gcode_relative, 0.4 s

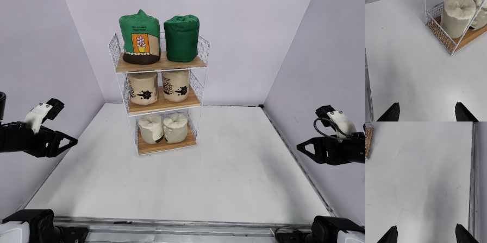R 202 -380 253, 70 14 -70, 20 -98 1, 63. L 207 365 252, 66 -23 -71, -33 -94 0, 63. Camera -87 6 590, 76 0 -66, 2 -100 2

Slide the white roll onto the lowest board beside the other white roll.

T1 G91 G1 X0.6 Y-0.1 Z0.1 A0.0 B0.1 C0.1 S63.8
T2 G91 G1 X0.0 Y0.0 Z0.0 A0.0 B0.0 C0.0 S63.0
